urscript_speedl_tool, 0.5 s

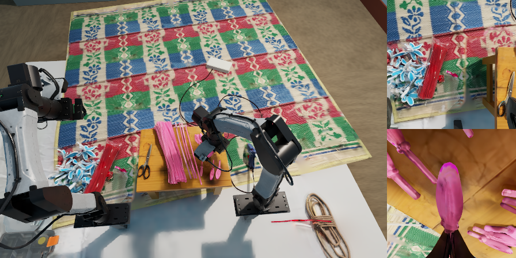R 84 875 413, 10 99 3, -71 5 70, 4. L -429 613 425, -3 89 46, 100 0 8, 98. Camera 1186, -1 86 51, 100 1 0

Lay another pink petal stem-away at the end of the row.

speedl(in_tool([0.025, -0.082, 0.032, -0.16, -0.32, -0.45]), a=5) # right
rq_move(252) # right
speedl(in_tool([0.000, 0.000, 0.000, 0.00, 0.00, 0.00]), a=5) # left
rq_move(0) # left
